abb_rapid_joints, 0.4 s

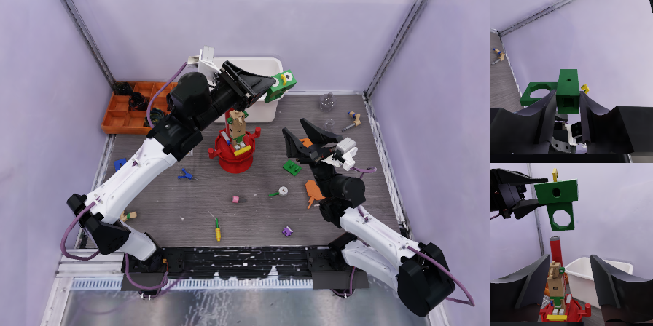R joints 30 53 23 67 -1 7, 267 -134 386, 67 42 62, 58 -81 -8, 58. L joints -44 86 97 -7 2 -69, 315 -49 494, 70 -71 7, -31 -21 93, 30. Camera -171 7 968, 49 -1 -87, -1 -100 0
T_ROB_R: MoveAbsJ [30.0,52.6,23.2,67.0,-0.9,6.6], vmax, fine, tool0;
T_ROB_R: g_MoveTo 58.5;
T_ROB_L: MoveAbsJ [-44.3,86.0,96.8,-7.1,2.0,-68.7], vmax, fine, tool0;
T_ROB_L: g_MoveTo 30.0;

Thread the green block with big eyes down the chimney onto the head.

T_ROB_R: g_MoveTo 58.1;
T_ROB_L: MoveAbsJ [-34.7,83.7,86.5,8.2,19.1,-41.0], vmax, fine, tool0;
T_ROB_L: g_MoveTo 14.4;
